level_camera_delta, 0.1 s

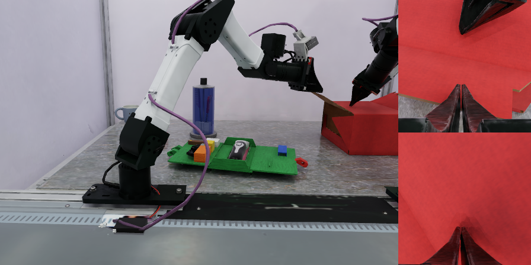R 497 158 952, -1 75 66, 63 51 -58, 0. L 372 111 929, 97 11 22, 22 0 -97, 0. Camera 300, 0 26 96, 100 0 0

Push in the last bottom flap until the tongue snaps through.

R504526487490500497500 L499525501500499499500
